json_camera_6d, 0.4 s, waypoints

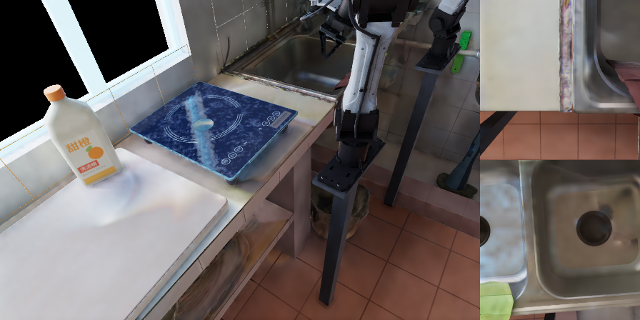R 466 -703 1008, -25 47 85, 66 -56 50, 98. L 249 -301 817, -16 58 80, 61 -58 54, 98. Camera 542, -12 -73 -68
{"right": {"position": [0.466, -0.703, 1.008], "rotation": [-0.708, -0.686, 0.167, 0.660, -0.558, 0.504], "gripper": 0.098}, "left": {"position": [0.249, -0.301, 0.817], "rotation": [-0.779, -0.570, 0.261, 0.607, -0.581, 0.542], "gripper": 0.098}}

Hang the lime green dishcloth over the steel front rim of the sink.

{"right": {"position": [0.466, -0.703, 1.008], "rotation": [-0.707, -0.687, 0.168, 0.660, -0.557, 0.504], "gripper": 0.098}, "left": {"position": [0.240, -0.300, 0.814], "rotation": [-0.765, -0.599, 0.235, 0.619, -0.584, 0.525], "gripper": 0.098}}
